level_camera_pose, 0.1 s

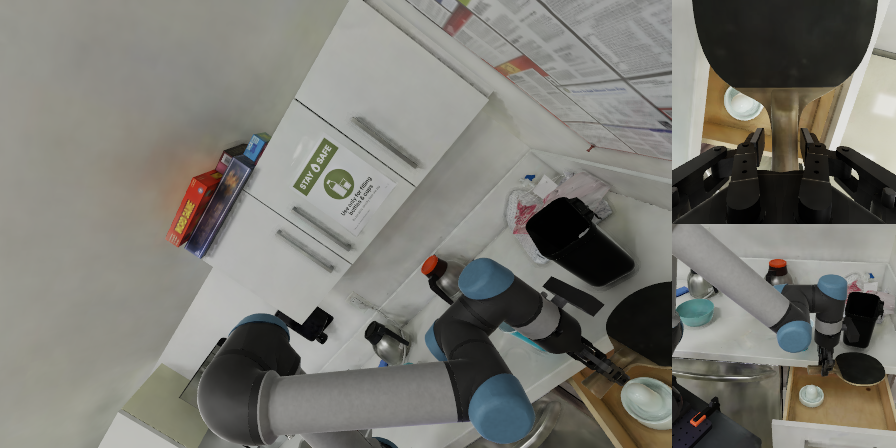R 9 580 479, 0 100 0, -2 0 -100, 35. Camera 687, -12 8 99, 58 82 0
R502645370500600500498500400035

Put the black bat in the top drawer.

R508660367500600500493500400000
